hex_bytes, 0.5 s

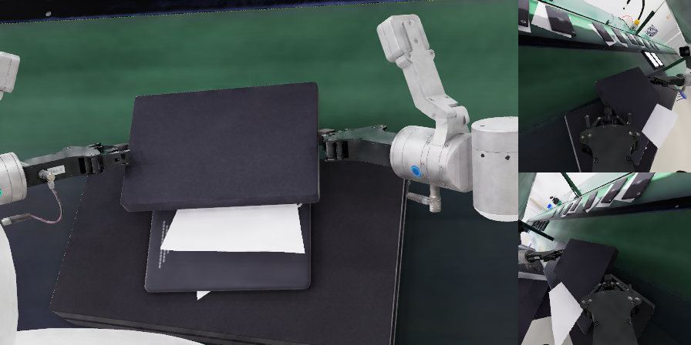R -56 720 431, -68 52 52, 74 51 45, 0. L -321 721 441, 70 54 46, 71 -51 -49, 0. Camera 859, -17 87 47, 98 19 0

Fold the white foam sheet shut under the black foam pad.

58C6B669D87D8327C6FFF5949676AE787855847FFF
